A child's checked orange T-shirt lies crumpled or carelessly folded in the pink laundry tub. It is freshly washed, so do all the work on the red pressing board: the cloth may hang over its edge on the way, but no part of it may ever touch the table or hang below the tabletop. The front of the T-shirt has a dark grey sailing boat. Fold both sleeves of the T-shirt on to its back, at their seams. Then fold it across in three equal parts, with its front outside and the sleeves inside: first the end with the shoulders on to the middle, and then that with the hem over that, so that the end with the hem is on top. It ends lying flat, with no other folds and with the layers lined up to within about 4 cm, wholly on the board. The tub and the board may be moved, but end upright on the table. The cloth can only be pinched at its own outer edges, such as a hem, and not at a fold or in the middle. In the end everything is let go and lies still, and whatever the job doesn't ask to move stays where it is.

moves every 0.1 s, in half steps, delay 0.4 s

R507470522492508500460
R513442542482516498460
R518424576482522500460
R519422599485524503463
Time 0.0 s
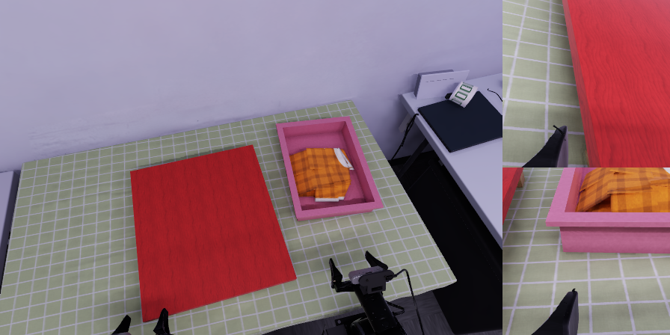C559 R570723310480537591598498522100 L430724276499541591595472514100

R523446616472522504475
R528462621462520506491
R532484622448508511500
R537504617441498517500
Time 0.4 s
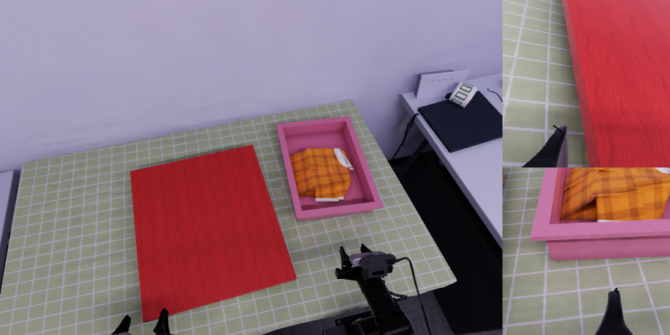C559 R572715319490549587599500511038 L430724276499541591595472514100

R533526610450494520500
R530542605465494521500
R531556601472500516500
R531560601475502511500
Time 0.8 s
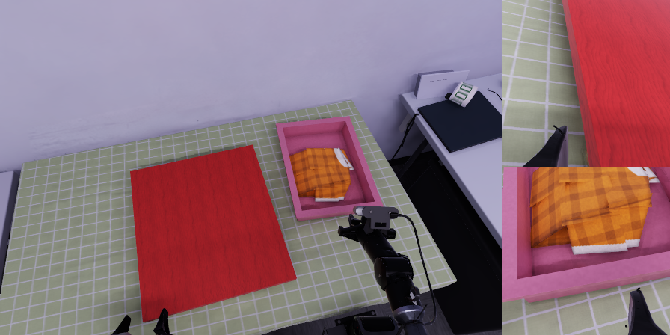C559 R577710339494570571600507501029 L430724276499541591595472514100

R531564601475504509500
R531566601475506509500
R522544564482504506500
R514522530491502504500
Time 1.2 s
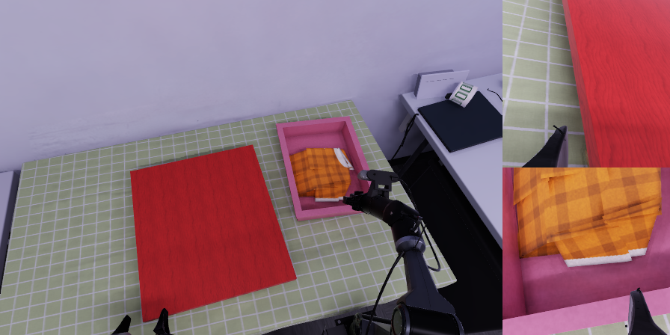C559 R582719357485582555598518499029 L430724276499541591595472514100

R509504506
R508500502
R506500501
R506500501
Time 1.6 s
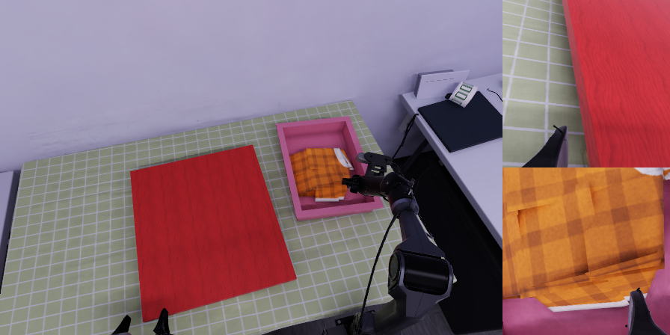C559 R584727369483587546597522495029 L430724276499541591595472514100

R504500501
hold
hold
hold
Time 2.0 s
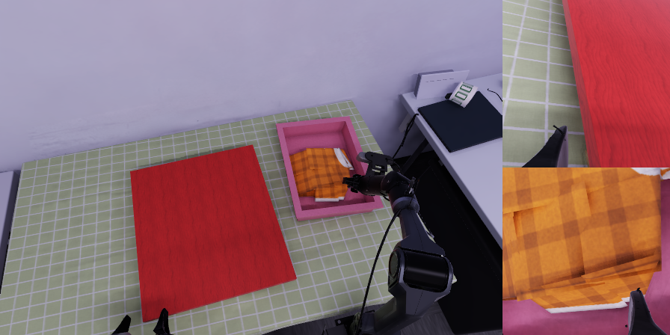C559 R585727370482587546597522495029 L430724276499541591595472514100

hold
R501512533489502485500
R502526564478504470500
R505538579471510455500
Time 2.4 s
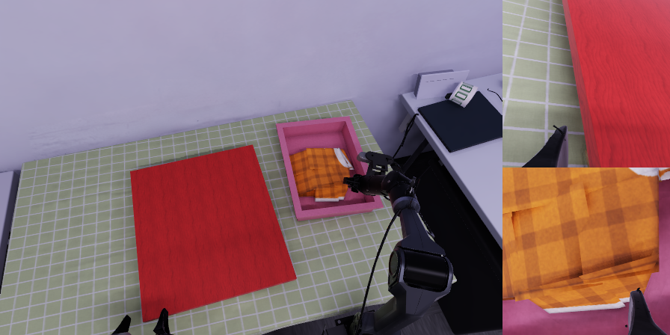C559 R585727370483587546597522495029 L430724276499541591595472514100

R504544575469512448500
R505548550478510462500
R506552528486508478500
R504534509496504491472
R502516502499504496472
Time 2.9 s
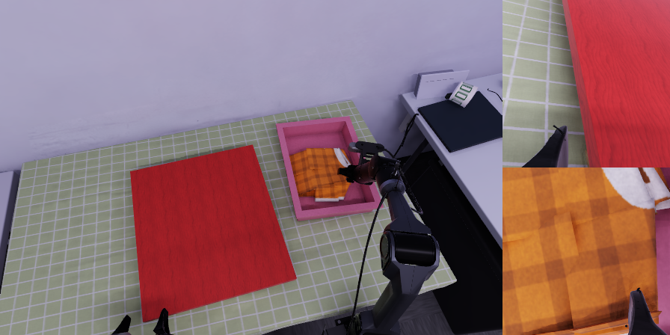C559 R586732382502594533600501492029 L430724276499541591595472514100

R497500503502502498486
R495498503502500500489
R495498503502500500489
R495498503502500500489
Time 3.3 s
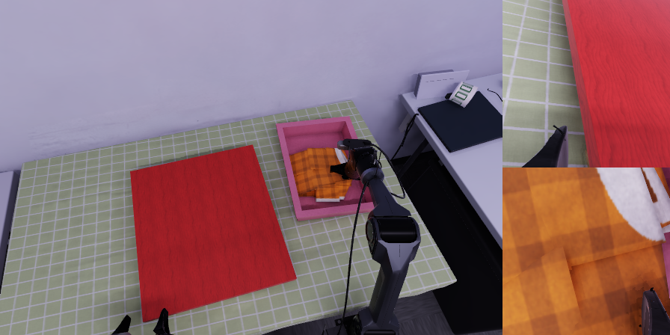C559 R587739385512596527599490490012 L430724276499541591595472514100

R495500503
R495500503
hold
hold
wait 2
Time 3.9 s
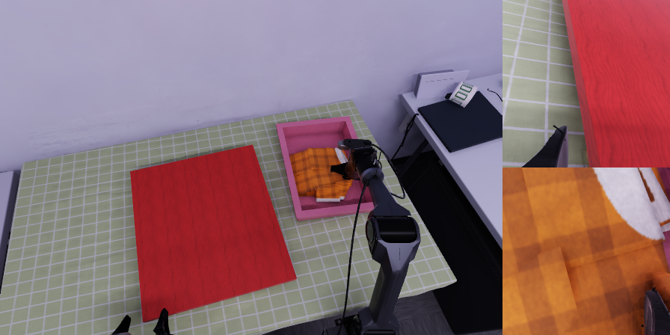C559 R587739385512595527599490489012 L430724276499541591595472514100

hold
R500470500502500500490 L506456508505508507460
R498440502 L513412515507516516460
R491388502510494500490 L518376522512520521460
R485346503518490500490 L521362527516522522477
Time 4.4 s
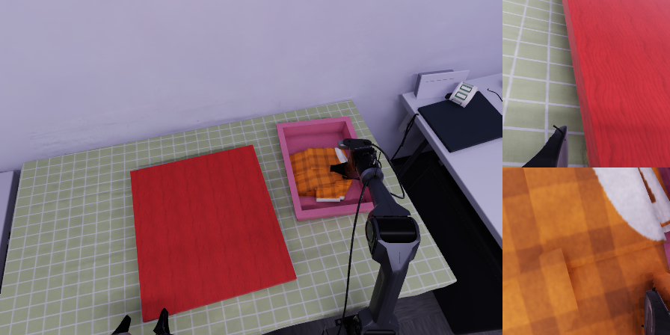C559 R587739385512595528599491489012 L430724276499541591595472514100

R474324504525476497490 L524366530516522520490
R466320505528466492490 L527368533516522518500
R458324503532454485490 L531370536519522517500
R452328502533448479490 L533368536519520515500
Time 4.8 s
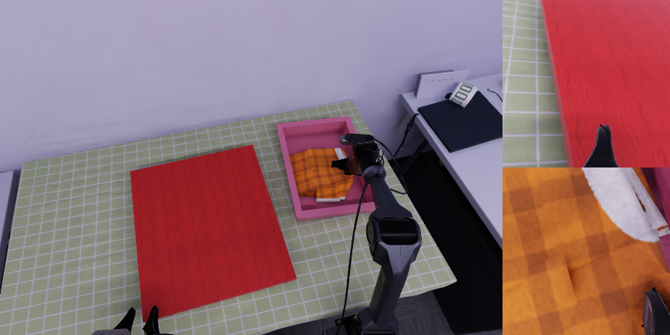C559 R586726387512594532599491490012 L433708279503537593598481504045

R451330501537442471490 L539368537522520513500
R447328500540440466490 L543366538524520514500
R448326496542438458490 L549368538526520512500
R448322496547438455490 L553368537526520512500
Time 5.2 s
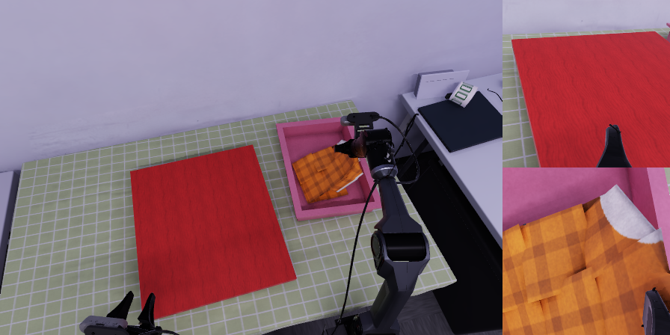C559 R581699389509586550598485509012 L437687284511530595599491491044

R450318493550442450490 L558370534528518510500
R453316489553444446490 L563370531529518509500
R453314479554448442490 L568372526528516504500
R454314469556452441490 L570372524528516502500
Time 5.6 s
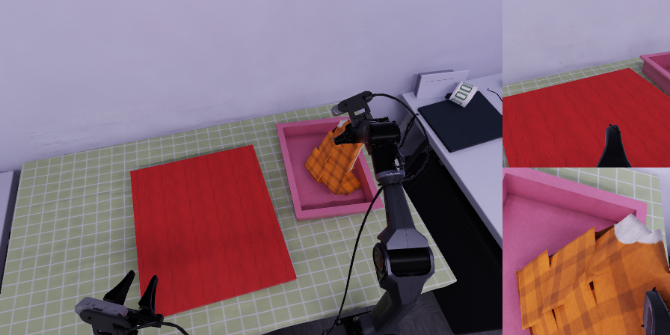C559 R573673390504572569585461535012 L444666290521520596598499479044

R448318456557456439490 L546414514518508500500
R445320443557458437490 L521458509510502500500
R437330426557460437490 L505490503
R433338413557462437490 L503498503
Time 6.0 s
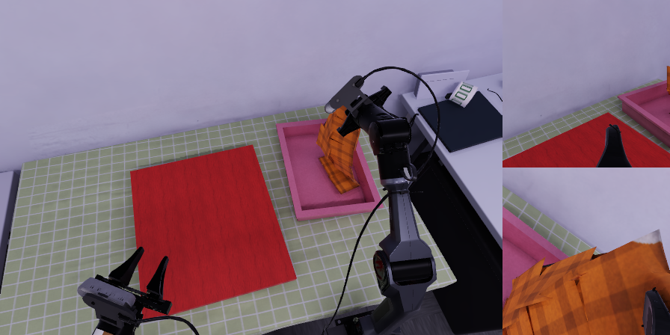C559 R566647389499550586555428543012 L455645295531506595595507469044

R427352397554462440490 L503498503
R423362386554464442490 L503498503
R417380377551462448490
R415390368550462452490
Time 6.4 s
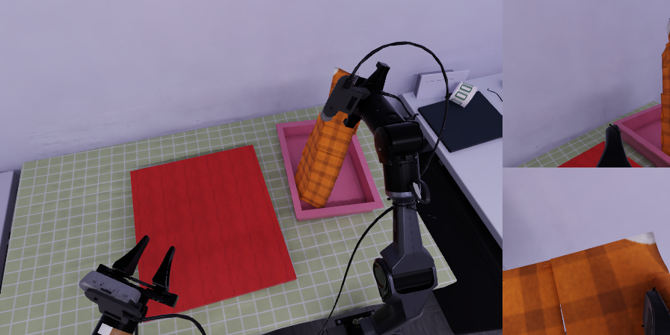C559 R556622381489526596516405527012 L457640296532501595594509468044

R412406361547460457490
R411416357543458463490
R421432369538460469490
R432446382530464476490
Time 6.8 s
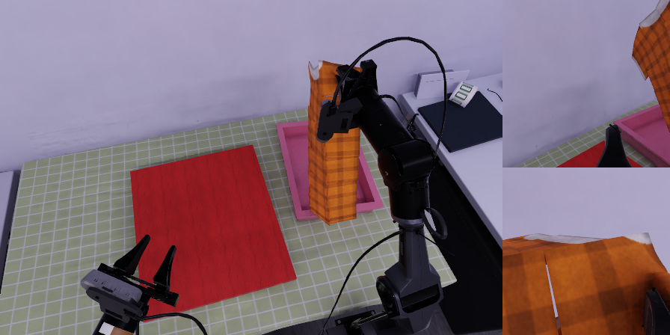C559 R542604364472507596482402502012 L458640296532502595594509468044

R452466411520472482490
R468476433515480487490
R486484460510488492490
R497486475507494497490
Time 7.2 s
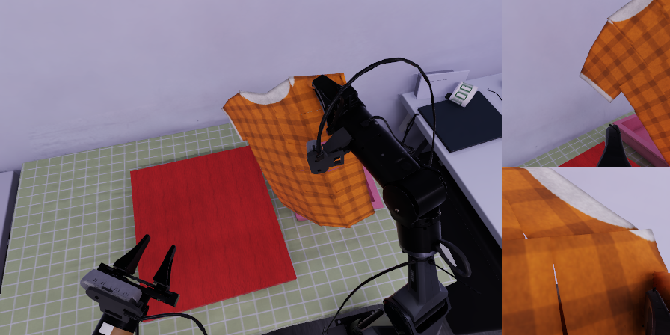C559 R527594344451496587466409476012 L458640296532502595594509468044

R504488482
R505488487
R507488487
R505488487
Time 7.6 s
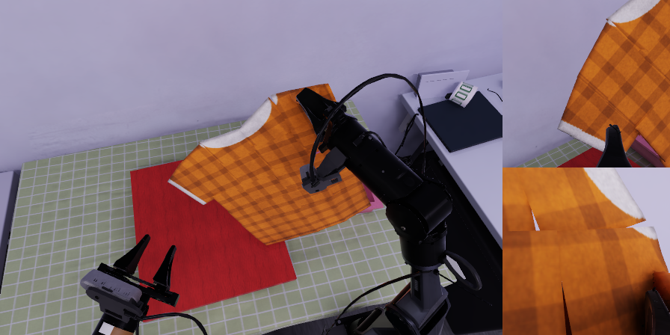C559 R523592337443495582462413469012 L458640296532502595594509468044

R505490489
R506490491
R503494495
hold
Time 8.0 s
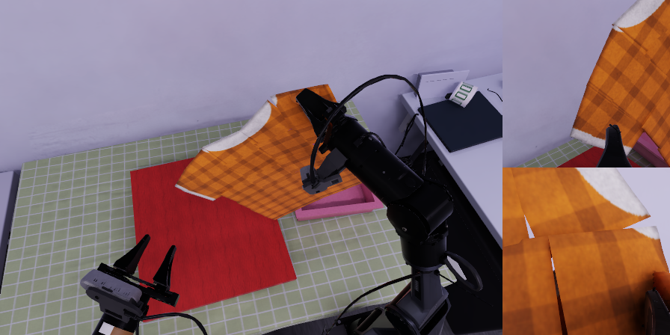C559 R523592336443495582462413468012 L458640296532502595594509468044

hold
hold
hold
hold
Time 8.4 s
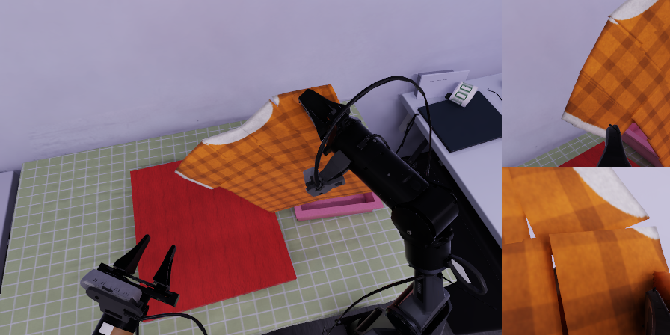C559 R523591335442493581463413467012 L458640296532502595594509468044

hold
hold
hold
hold
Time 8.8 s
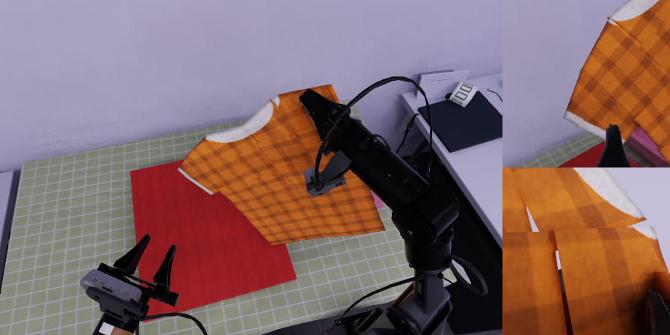C559 R523591335442493581463413467012 L458640296532502595594509468044

hold
hold
hold
hold
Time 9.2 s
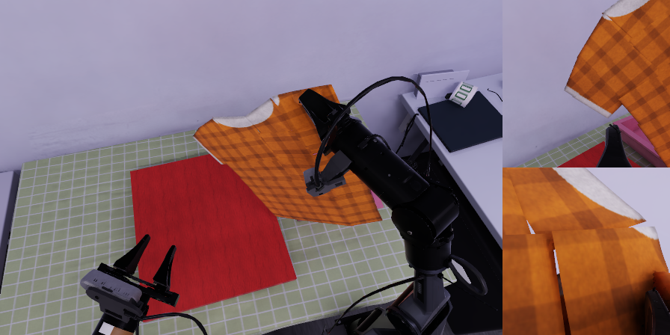C559 R523591335442493581463413467012 L458640296532502595594509468044

hold
hold
hold
hold
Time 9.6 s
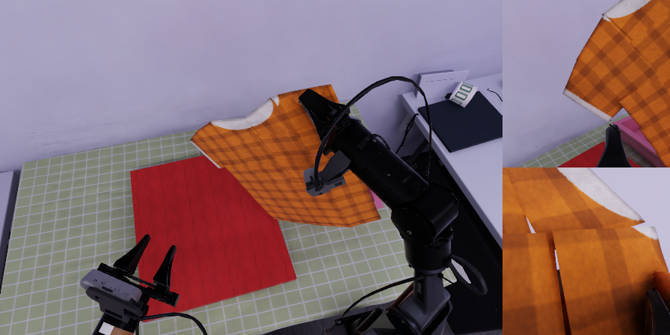C559 R523591335442493581463413467012 L458640296532502595594509468044

hold
hold
hold
hold
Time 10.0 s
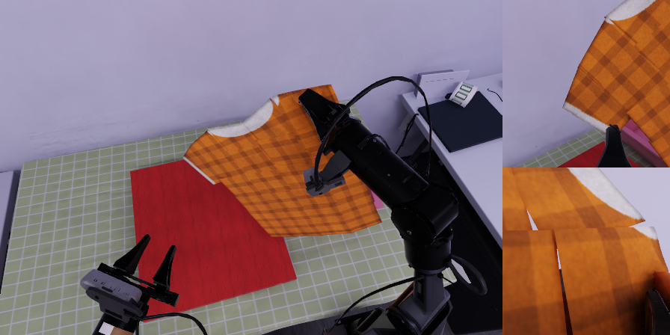C559 R523591335442493581463413467012 L458640296532502595594509468044

hold
hold
hold
hold
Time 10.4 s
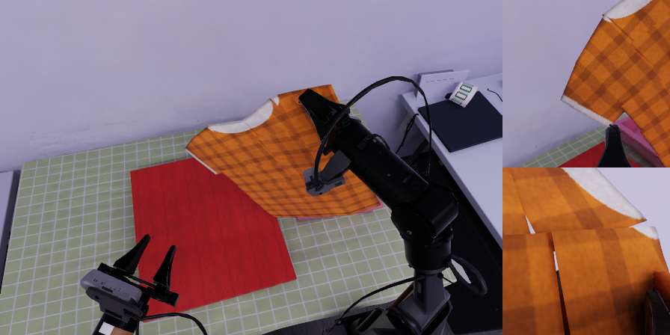C559 R523591335442493581463413467012 L458640296532502595594509468044

hold
hold
hold
hold
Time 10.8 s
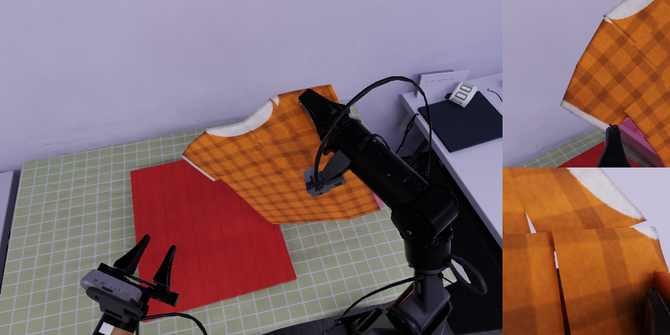C559 R523591335442493581463413467012 L458640296532502595594509468044

hold
hold
hold
hold
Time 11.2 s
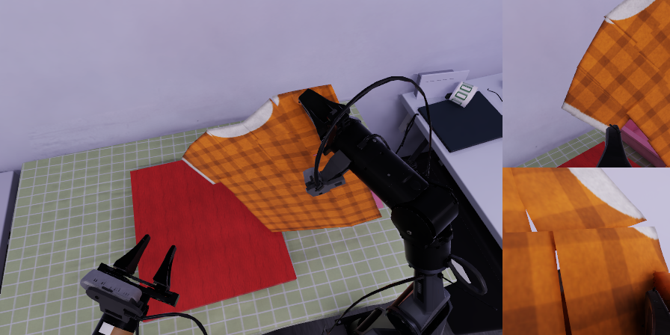C559 R523591335442493581463413467012 L458640296532502595594509468044

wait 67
R498500498 L502514517494498509500
R495498495500498500490 L507526532489496520500
R492498492500496500490 L509540553485498529500
R492500492 L509548568480500532500
R491502494500496500490 L507538559485500529500
R490502492500496500490 L507528561488504524500
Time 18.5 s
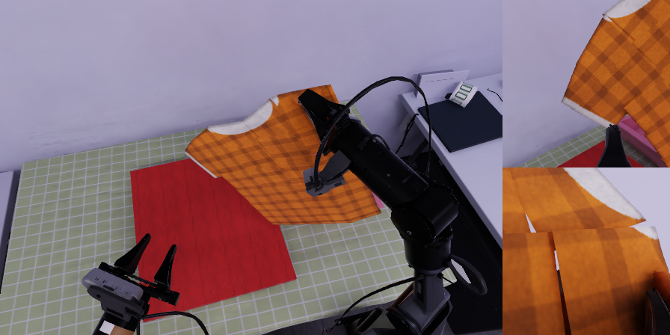C559 R523591335442493581464413467012 L458641298531505595594512468044

R488500489500494500490 L499522569493504523500
R489498487 L494518562496504520500
R490496488500494500490 L487510565499504514500
R489496487 L478500569504502511500
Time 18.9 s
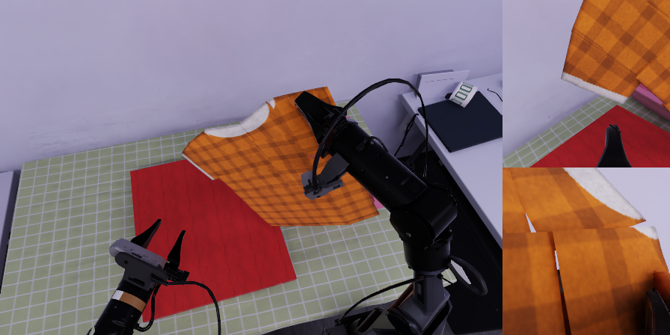C559 R521591334440493580464413466012 L460649309529522593591526466044

R490498488500494500490 L474494570508502512500
R487506493 L474492562508502508500
R488508499 L473488549509500506500
R490506498 L475486539509498504500
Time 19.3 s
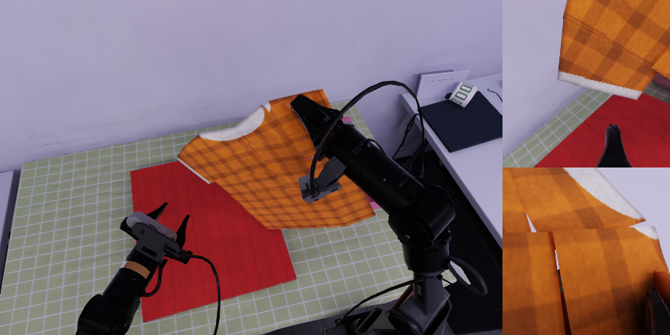C559 R520590331438492578466413464012 L459654321528530591586534462044

R492504498 L476486532510498502500
R496504501498498498490 L480486526508498502500
R498504502 L481488520506496499500
R496504501 L482488516506496499500
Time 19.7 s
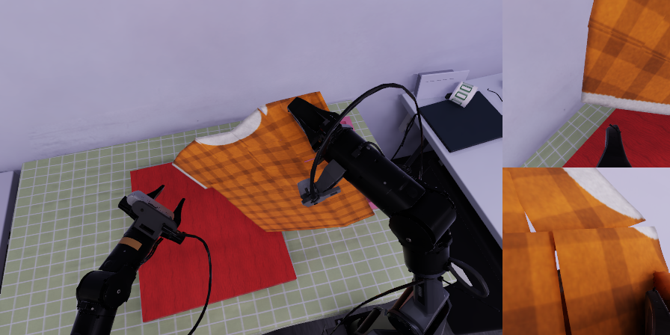C559 R518590330436493576467413464012 L456654330529530591583539461044

R495506503 L482488514506496499500
R495506505 L480488516506496499500
R495506503 L480488516507496497500
R495506503 L482488514507496497500
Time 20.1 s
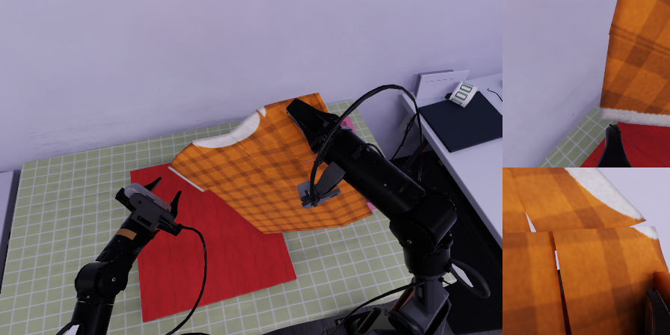C559 R518590329435492576468413463012 L454654333529528592582541461044

R498504502 L488488510505496497500
L488488506504496499500
L489490504504496499500
L489492502502496498500
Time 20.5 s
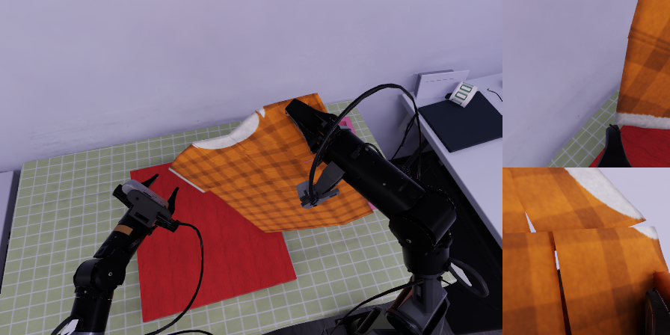C559 R517590330435493576466413464012 L453654335529527592582543462044

L489492502
L491492502503496497500
L491494502
R500496498 L494496501
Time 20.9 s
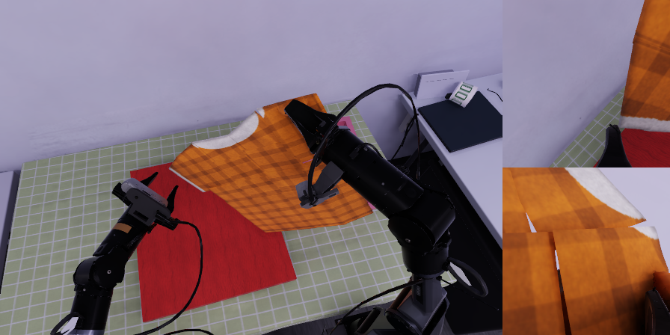C559 R517591330435494576466413464012 L453653336529526592582543462044

R501494496
R503496497
R502496498
hold
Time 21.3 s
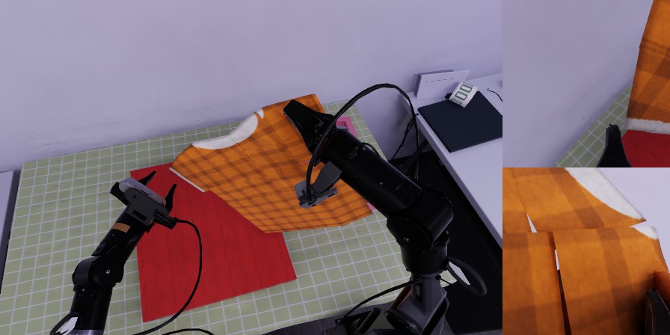C559 R517591330435494576466413464012 L451652336527525593583543464044

hold
hold
hold
hold
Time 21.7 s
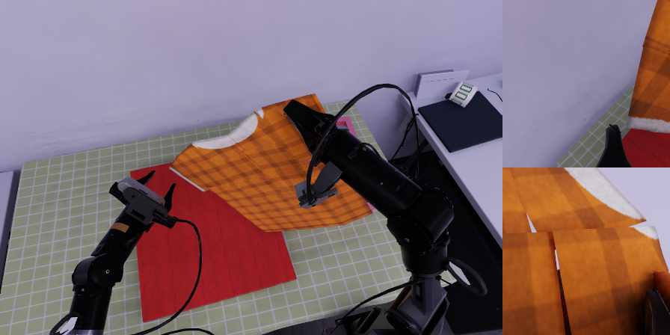C559 R517591330435494576466413464012 L451652336527525593583543464044

hold
hold
hold
hold
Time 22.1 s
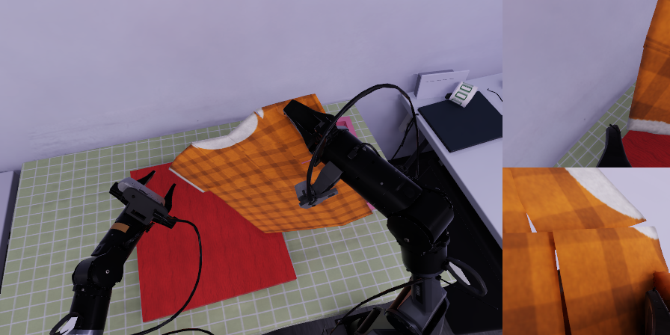C559 R517591330435494576466413464012 L451653336527525593583543464044

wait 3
L506528501488496506486
L509558504475494509486
L507574506470488514492
L503580507470484516500
L497570512476480517500
L491560512480476516500
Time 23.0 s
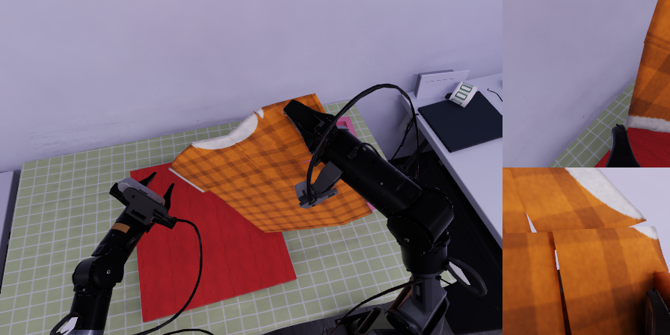C559 R517591330435494576466413464012 L451655336525529593583542465031

L488542516490472516500
L486526517496472516500
L489504520509472514500
L493490523515474514500
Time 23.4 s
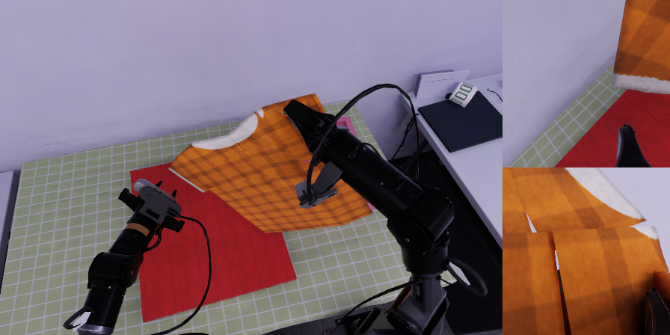C559 R517591330435494576466413464012 L451665337512542590583545468030

L503468523526478510500
L511454523533480509500
L528438521542488505500
L541428517547494502500
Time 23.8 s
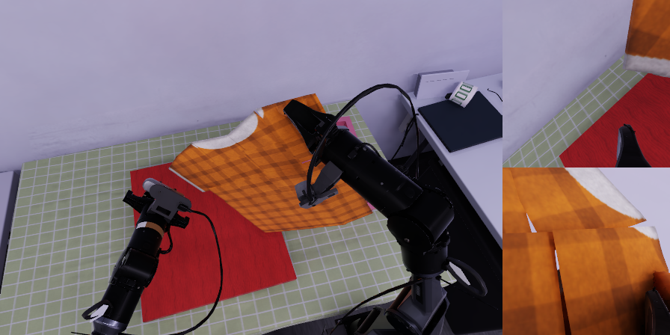C559 R517591330435494576466413464012 L450665339496539592583552482030

L532450522533496501500
L515476524518496502500
L503496525506496501500
L497498524
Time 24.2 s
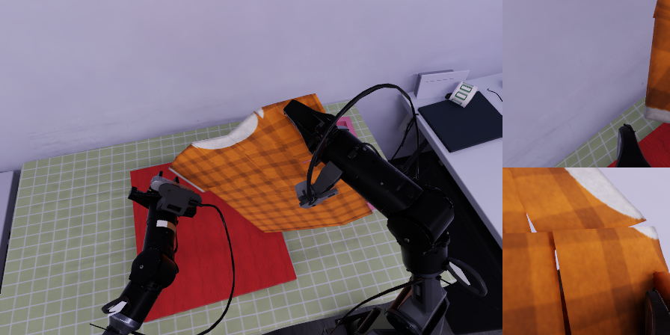C559 R517591330435494576466413464012 L454655342489518598582557499030

L496496518
L496494518
L498496520
L497498522
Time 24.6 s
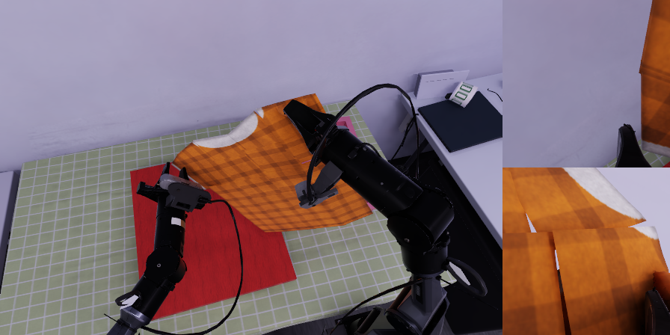C559 R517591330435494576466413464012 L457654345489511599582557502030

L498498518502498502470
L499496512502498502470
L498494508502498502484
L499496506502498502488
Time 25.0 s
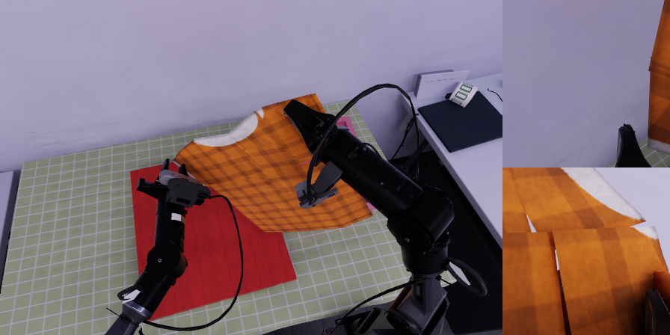C559 R517591330435494576466413464012 L456654347489511599582556503030

L499496506502498502488
L499498506502498500488
L499498504
hold
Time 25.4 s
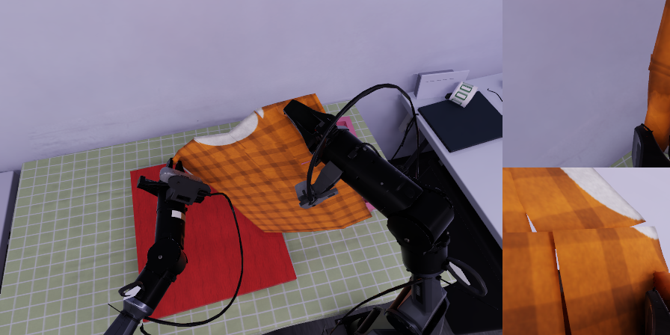C559 R517591330435494576466413464012 L456654348488511599582557503012

hold
hold
hold
hold
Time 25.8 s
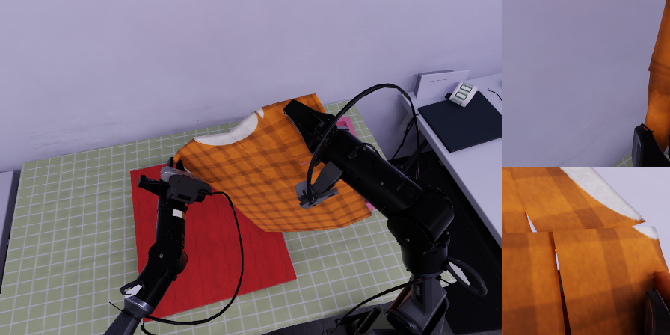C559 R517591330435494576466413464012 L456654349488511599582557503012

hold
hold
hold
hold
